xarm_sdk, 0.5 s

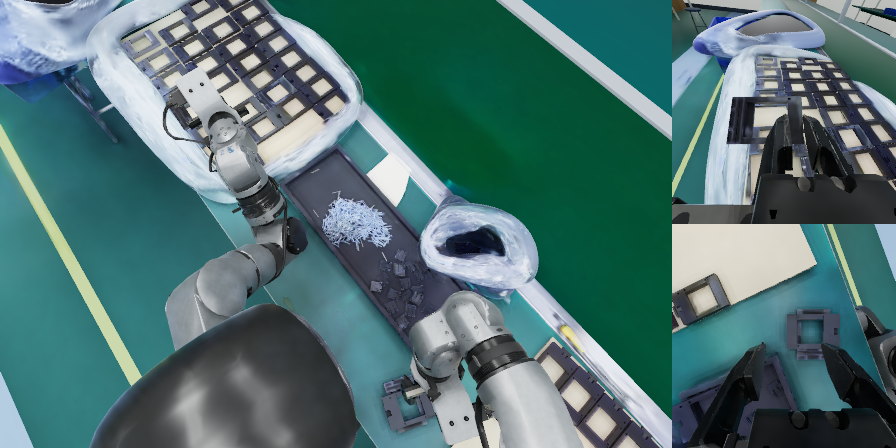R 175 -143 62, -16 -44 -88, -93 35 -1, 61. L 174 494 130, 13 91 -38, 99 -10 11, 16. Camera 107 16 663, 19 25 -95, 80 -61 0
right.set_servo_cartesian([175.5, -143.0, 62.2, -179.6, -28.1, -110.9])
right.set_gripper_position(649)
left.set_servo_cartesian([174.2, 494.1, 130.4, 163.8, -66.5, 99.3])
left.set_gripper_position(165)

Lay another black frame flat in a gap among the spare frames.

right.set_servo_cartesian([175.4, -142.8, 62.2, -179.7, -28.1, -110.9])
right.set_gripper_position(658)
left.set_servo_cartesian([189.4, 457.1, 101.4, 170.0, -53.8, 97.4])
left.set_gripper_position(0)
